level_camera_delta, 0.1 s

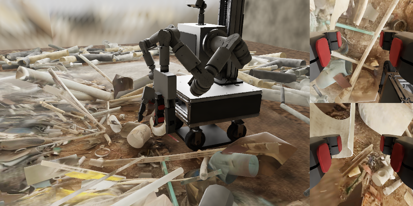R -55 879 1970, -19 70 -68, -92 -37 -12, 106. L 52 596 1292, 2 100 2, -33 -1 95, 106. Camera 946, 0 34 94, 100 0 0

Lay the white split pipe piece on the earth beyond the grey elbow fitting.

R501500499500500500460 L502501499
